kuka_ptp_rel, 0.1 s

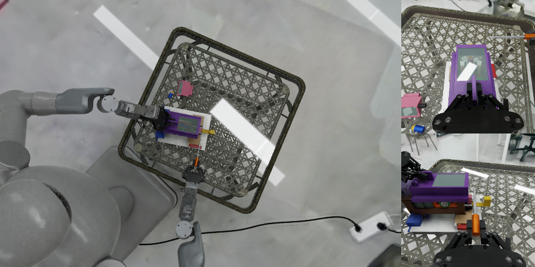R joints 71 75 -123 -117 62 -26 -20, 414 -165 141, 79 55 -28, 57 -82 -1, 12. L joints -32 44 51 -107 -45 33 -13, 462 19 151, 49 -72 -49, -83 -56 0, 6. Camera 414 -191 1491, 7 7 -99, 71 -70 0

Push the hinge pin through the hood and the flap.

R: GRIP(0.0)
L: PTP_REL {A1 0.29, A2 0.48, A3 -0.22, A4 -0.38, A5 -0.05, A6 -0.09, A7 -0.10}
L: GRIP(0.0)
